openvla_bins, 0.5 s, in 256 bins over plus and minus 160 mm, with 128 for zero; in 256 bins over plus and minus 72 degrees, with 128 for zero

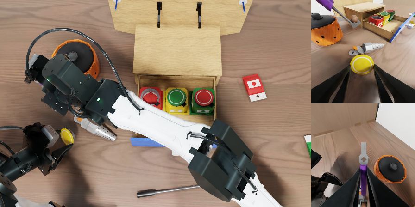R -263 -44 804, -71 -16 69, 47 -83 29, 14. L -250 99 891, 64 -39 67, 69 67 -27, 51. Camera 915, -2 -35 -94

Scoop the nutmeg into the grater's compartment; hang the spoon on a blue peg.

128 137 131 134 118 131 0 129 128 128 128 128 128 132
